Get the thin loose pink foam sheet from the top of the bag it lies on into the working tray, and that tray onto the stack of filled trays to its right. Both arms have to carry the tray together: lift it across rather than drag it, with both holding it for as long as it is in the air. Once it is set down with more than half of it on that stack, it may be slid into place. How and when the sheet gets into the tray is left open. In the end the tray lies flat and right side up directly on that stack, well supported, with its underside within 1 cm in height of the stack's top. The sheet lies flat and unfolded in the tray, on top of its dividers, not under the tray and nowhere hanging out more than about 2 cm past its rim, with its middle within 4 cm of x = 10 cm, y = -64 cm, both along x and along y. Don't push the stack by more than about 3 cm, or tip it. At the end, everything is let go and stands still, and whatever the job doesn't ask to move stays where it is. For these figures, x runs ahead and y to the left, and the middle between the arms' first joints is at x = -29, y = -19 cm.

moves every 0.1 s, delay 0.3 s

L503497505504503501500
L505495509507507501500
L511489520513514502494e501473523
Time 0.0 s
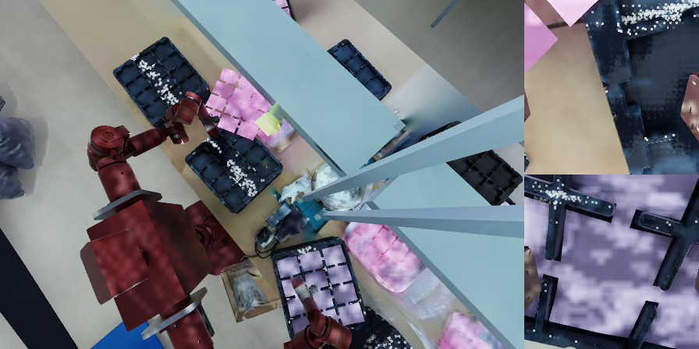C580 R543751172502600502551501414074e529730124 L440751353500600501548501412074e396733358

L516485528518519504493e502464529
L518482534520523505494
L519481536519526504500
L519481536517527503494
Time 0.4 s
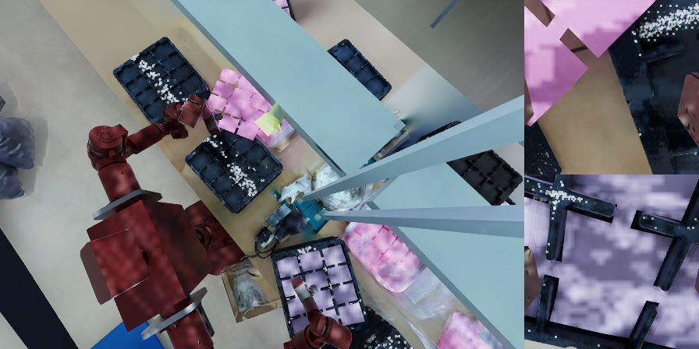C580 R543751172502600502551501414074e529730124 L444748359499599517535516408070e397726364

L518481536516528503495
L518482535514529501494
L518483534512529500495
L516486530511529497493
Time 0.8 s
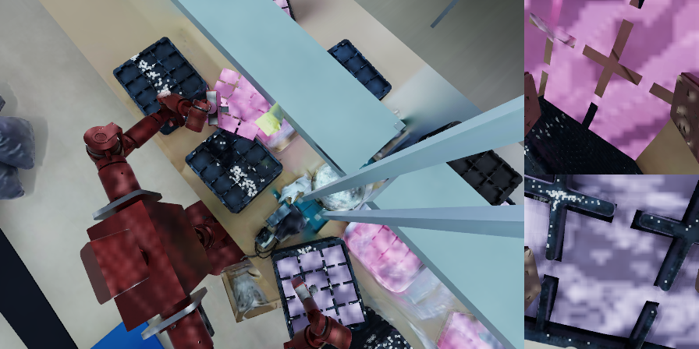C580 R543751172502600502551501414074e529730124 L452740374505591542497542409063e396714373

L515489527510530493494
L510494521508528489492
L507497516507525485494
L502502507507521483493e421505489
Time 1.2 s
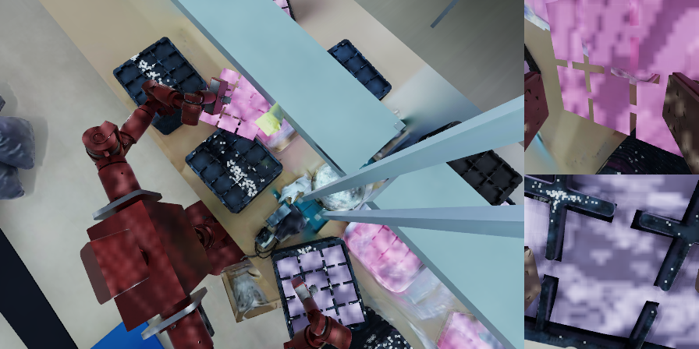C580 R543751172502600502551501414074e529730124 L460732388529581551462559429055e382707379

L497505500506518481495e422500482
L490510492505514482495
L486512487505510484500
L483514480506507487495
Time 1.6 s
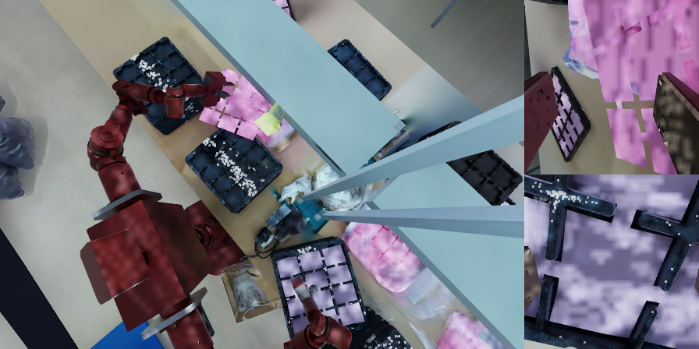C580 R543751172502600502551501414074e529730124 L464730394564564543457576451045e352706378

L480515477506505488500
L474518471507502490500
L469519467507500492500
L463522462507497495500
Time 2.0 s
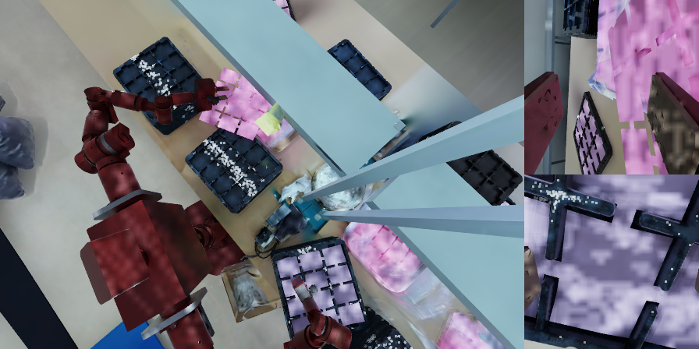C580 R543751172502600502551501414074e529730124 L459733390582541539473589463040e327707367

L460524460507495498500
L457528462505494502500e470517414
L456532466504492506500
L459537477502492510500
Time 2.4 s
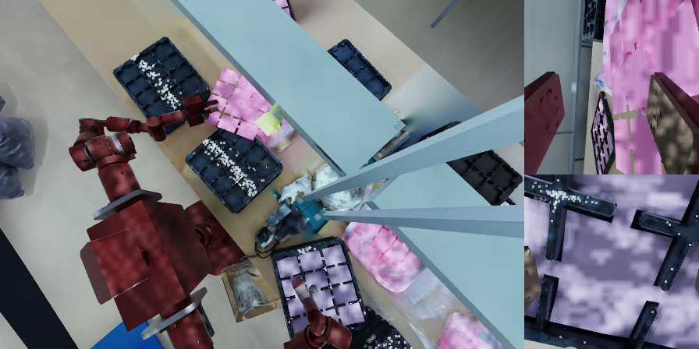C580 R543751172502600502551501414074e529730124 L446740376585527544483595474039e312721341

L462539486500492512500
L474530494499494510500
L483521499498496508500e496494503
L492509501499498504500e498496507
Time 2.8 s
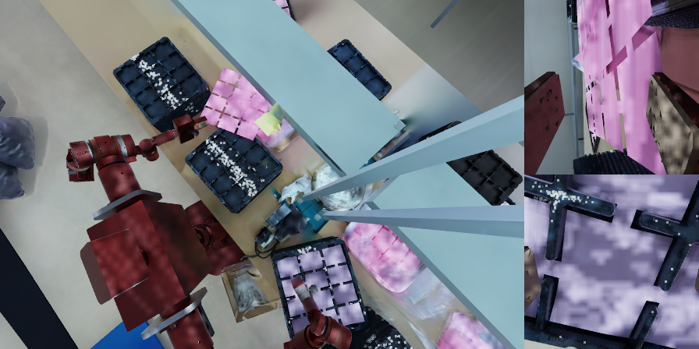C580 R543751172502600502551501414074e529730124 L429754365577533554476594477039e302725313

L498502500
hold
hold
hold
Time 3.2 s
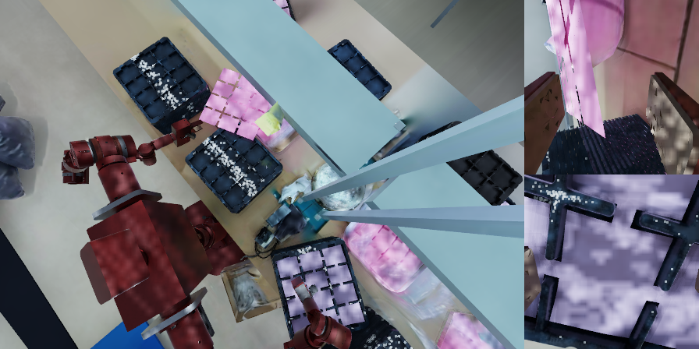C580 R543751172502600502551501414074e529730124 L423762365571540558469592475039e301723311

hold
L502500503
L505501506499501501500
L512501512498502502500
L516502516498502502500
L517501516
L517500514499502501500
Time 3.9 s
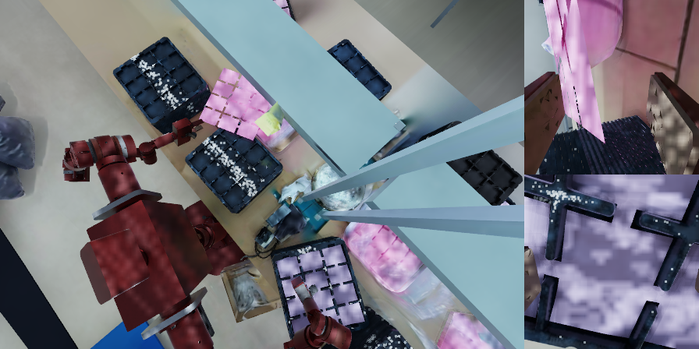C580 R543751172502600502551501414074e529730124 L424762366571541557467591474039e302723315

L513500510e510500527
L508499507
L504499503500500500461
L501500500500500500461
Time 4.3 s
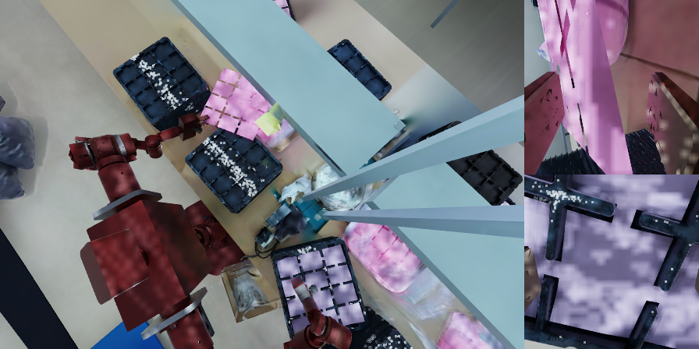C580 R543751172502600502551501414074e529730124 L431763372572544554465590473039e307725327

L500500499500500500486
L500500500500500501490
L500500500500501501490
L500501500500501501490
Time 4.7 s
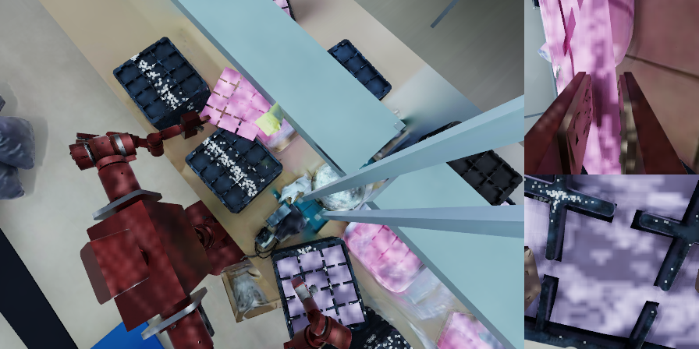C580 R543751172502600502551501414074e529730124 L432762374572543554466590473011e309725331

L500500500
L500498499501500499490
L500497499
L500496500501500499490
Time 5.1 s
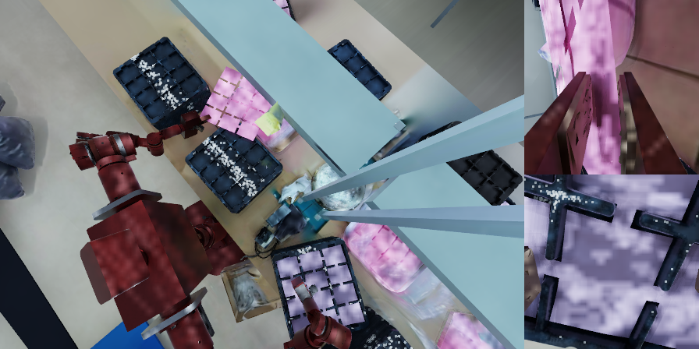C580 R543751172502600502551501414074e529730124 L433762374572544554465590473011e309725332

L500490502502501498490
L500484503502501497490
L500473512503504496491
L500463520504506496492
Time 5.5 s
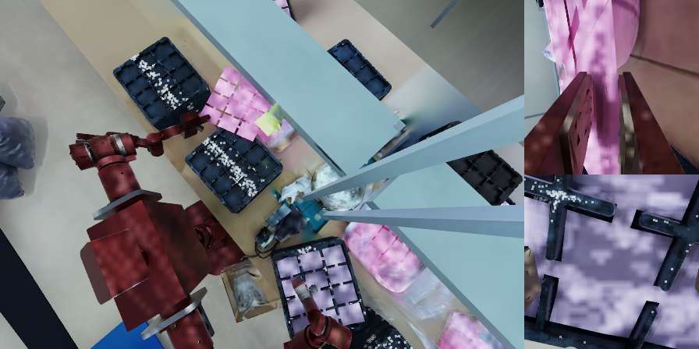C580 R543751172502600502551501414074e529730124 L433761374573542555466591475010e308724331

L502457528503509496492e488458534
L505455534502512496492e490452537
L511454536502514496492
L516454535500514495492
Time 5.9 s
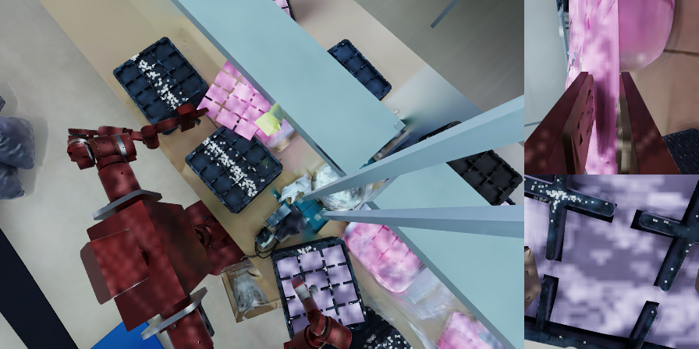C580 R543751172502600502551501414074e529730124 L433748380578535551470594481009e305717336

L522455533498515495492
L527456531497517494492
L530458527497519494492
L530459524497520494492
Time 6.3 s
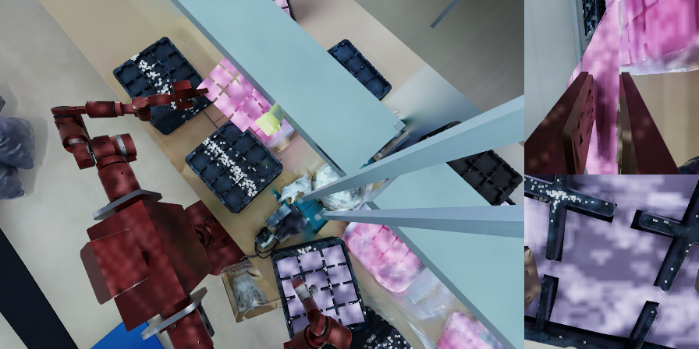C580 R543751172502600502551501414074e529730124 L438731394589530534473595487009e305700351

L524464520498521496492
L518465517500521497492
L509469512502522499492
L502472508504523500492
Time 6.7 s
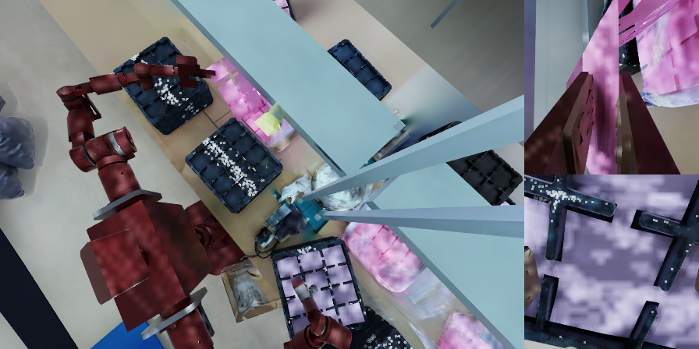C580 R543751172502600502551501414074e529730124 L449716405597525506476596490009e316694366

L493475502506524501492
L487477496507526502492
L479479490508526503492
L475479484508526503492
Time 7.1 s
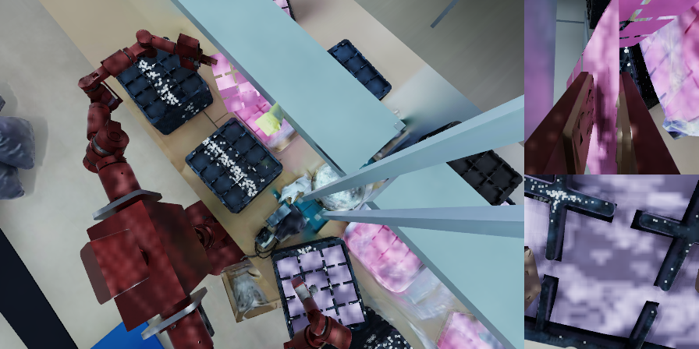C580 R543751172502600502551501414074e529730124 L451706409593526474473596500009e334694376

L470480476508525503492
L467480470508524503492
L464482464508523503492
L464482458508522503492
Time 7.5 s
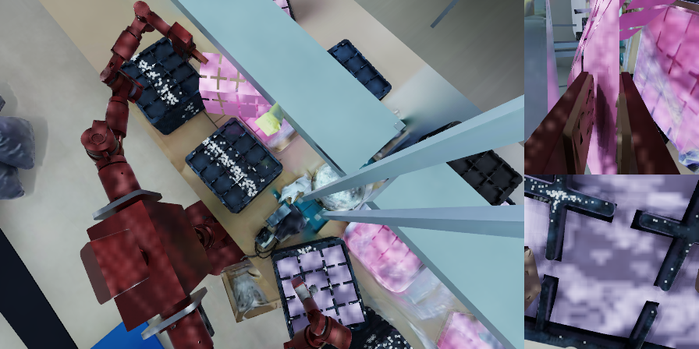C580 R543751172502600502551501414074e529730124 L442700403575535444472594522009e353692383

L467485453506520502492
L469487450505518502492
L475491447503515502492
L479494445501514502492
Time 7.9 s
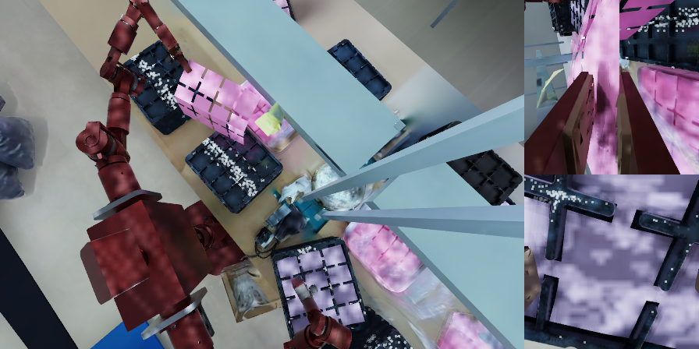C580 R543751172502600502551501414074e529730124 L427693387551546427479589541009e355688384

L487499443499512502492e478499493
L494502442497510502492e480499493
L503508442494508502492
L509513444492506502492
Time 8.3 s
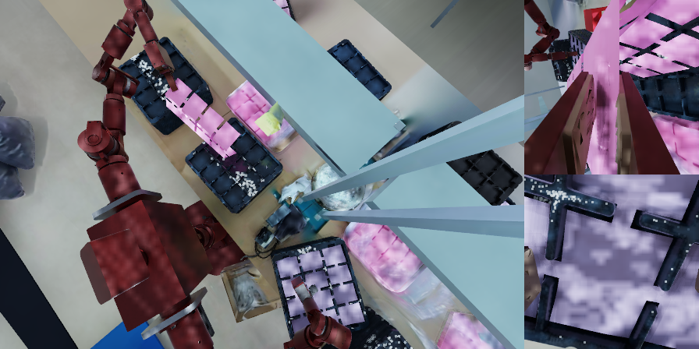C580 R543751172502600502551501414074e529730124 L417690364532550420486586549009e347688383

L513514450492504502492
L516515457492502502492
L513511470493501502492
L509507480495501502492
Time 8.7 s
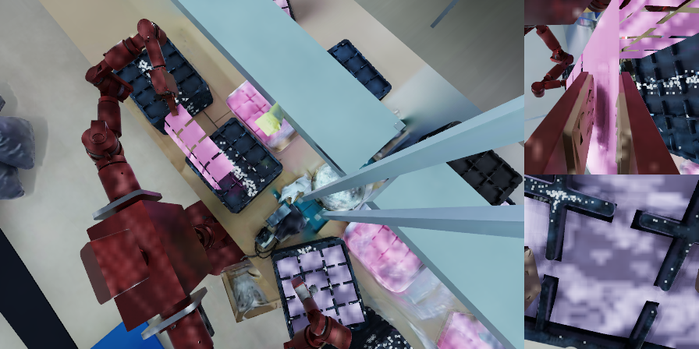C580 R543751172502600502551501414074e529730124 L419694341522544413490590543009e342690381

L504503490
L501501497
hold
hold
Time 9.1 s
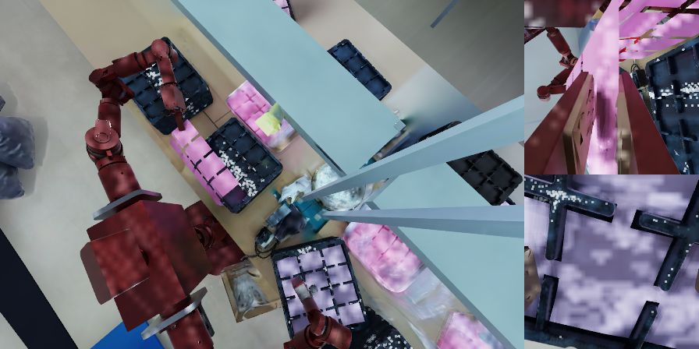C580 R543751172502600502551501414074e529730124 L424698329519537409488593536009e343692381

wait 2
L497502498500499500492
L494505495500498500492
L489511492500496500492
L485515489500495500492
L488519491499496500492
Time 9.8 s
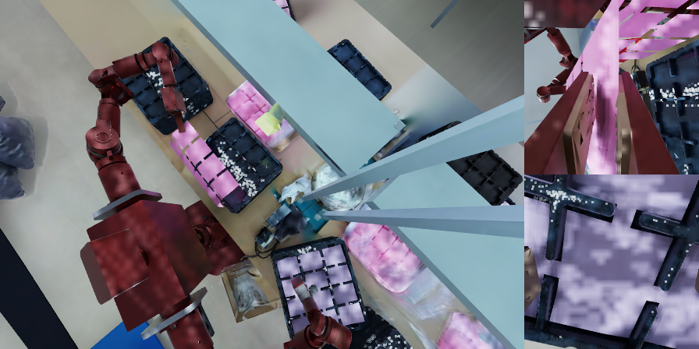C580 R543751172502600502551501414074e529730124 L424699328520537409487593535009e341692380

L492522494499497501492
L500523502
L508521509
L517515516
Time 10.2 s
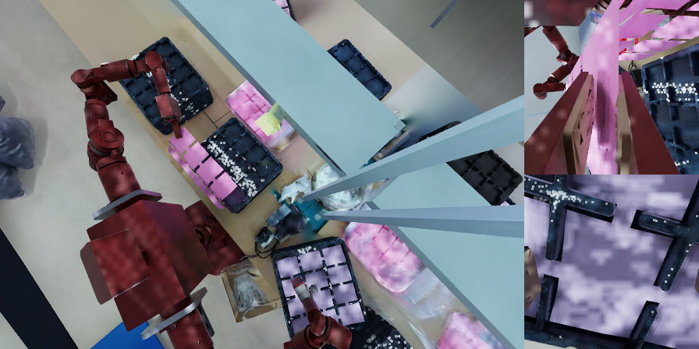C580 R543751172502600502551501414074e529730124 L419706325525537410487593534009e332688376

L523509521
L526507524
L527509525500500501492
L526512524
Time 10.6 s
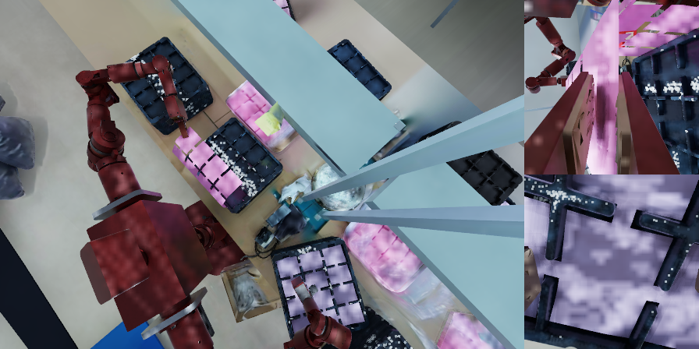C580 R543751172502600502551501414074e529730124 L423713329526536410485593533009e335691377

L526514523
L524517522
L523520521501500500492
L521524520
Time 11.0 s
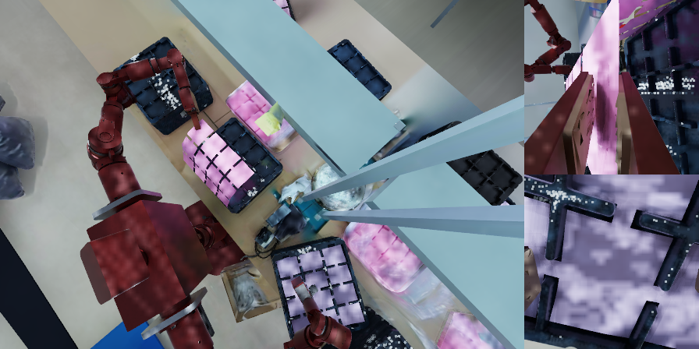C580 R543751172502600502551501414074e529730124 L435718340526536410484593533009e349698381

L520525519502500500492
L519528517503500500492
L517529515503500500492
L515531513503500500492
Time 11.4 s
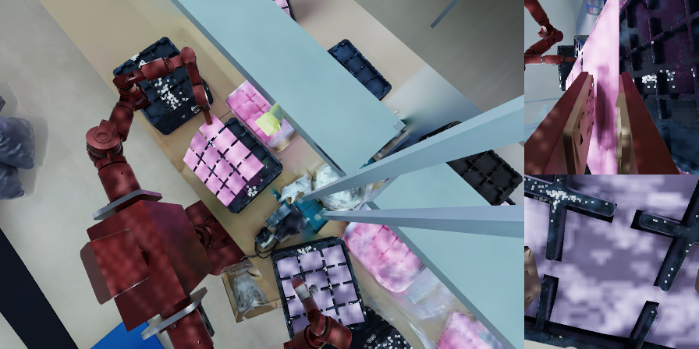C580 R543751172502600502551501414074e529730124 L444727349526537411484593534009e361702382

L513531512504500499492
L511530510505500499492
L509528508505500499492
L506523506504500500492
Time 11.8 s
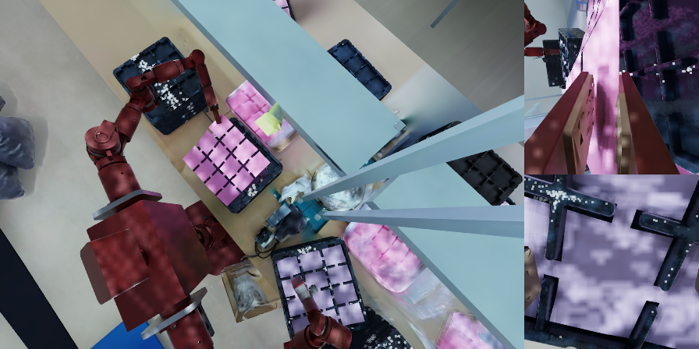C580 R543751172502600502551501414074e529730124 L451740355527542413485591539009e371705381

L504518503503500500492
L502512501
L500507500
L500503500
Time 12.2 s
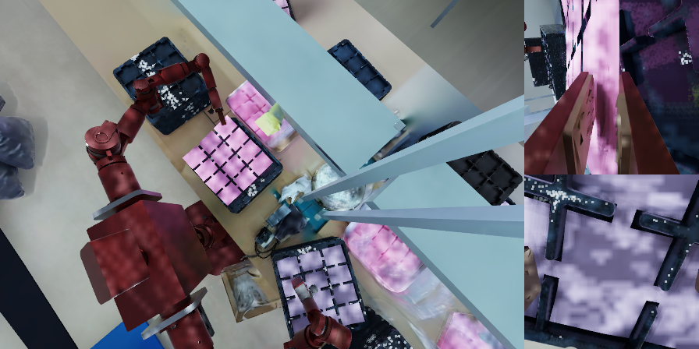C580 R543751172502600502551501414074e529730124 L454750359527547416486588545009e376707380

hold
hold
hold
hold
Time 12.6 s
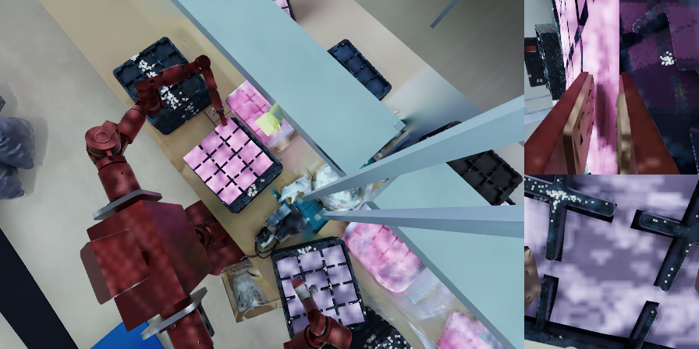C580 R543751172502600502551501414074e529730124 L455753359527548416486588545009e377708379

L500500500500500500518
L500500500500500500518
L500500500500500500507
hold
hold
